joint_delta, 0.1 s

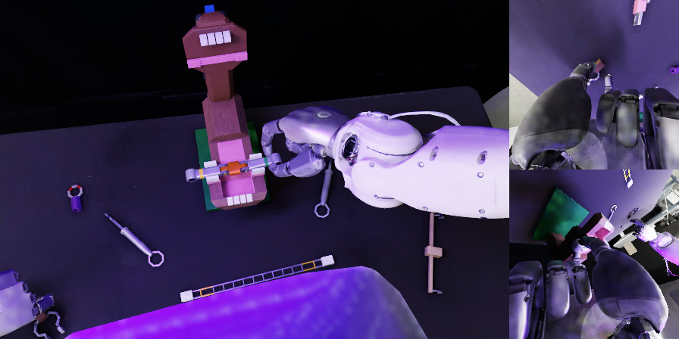R joints 112 -39 -44 99 -57 -18 -10, 484 -57 158, -1 48 -88, -100 -3 0, 15, tips -45 -80 192, -43 -107 197, -27 -77 97, -7 -80 92, 12 -87 82. L joints 128 -42 -109 100 -142 -51 -24, 312 388 42, 21 16 -96, 60 -80 0, 29, tips -48 73 189, -45 115 195, -27 81 96, -7 82 90, 12 88 79. Camera 173 13 798, 42 -6 -91, -13 -99 0

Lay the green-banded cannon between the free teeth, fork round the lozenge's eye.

R488493504496505489514485t500501500i500500500 L500500500500500500500503t500500500i500500500m500500500
